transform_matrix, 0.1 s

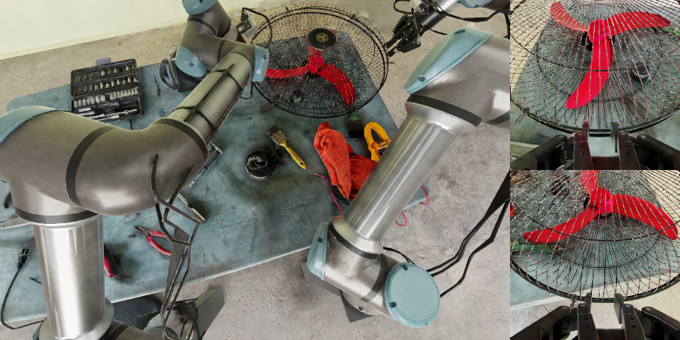R 705 -642 104, 9 39 -92, 97 -22 0, 35. L 742 -137 100, 4 -42 -91, -100 -10 0, 33. Camera 148 4 757, 33 -8 -94, -25 -97 0
right matrix: 0.206 0.975 0.085 0.705 0.894 -0.222 0.390 -0.642 0.399 -0.004 -0.917 0.104; gripper: 0.035
left matrix: 0.088 -0.995 0.044 0.742 -0.902 -0.099 -0.420 -0.137 0.422 -0.002 -0.907 0.100; gripper: 0.033

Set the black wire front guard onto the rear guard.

right matrix: 0.206 0.975 0.083 0.706 0.893 -0.222 0.391 -0.640 0.400 -0.006 -0.916 0.099; gripper: 0.000
left matrix: 0.090 -0.995 0.041 0.742 -0.902 -0.099 -0.419 -0.135 0.421 0.001 -0.907 0.095; gripper: 0.000
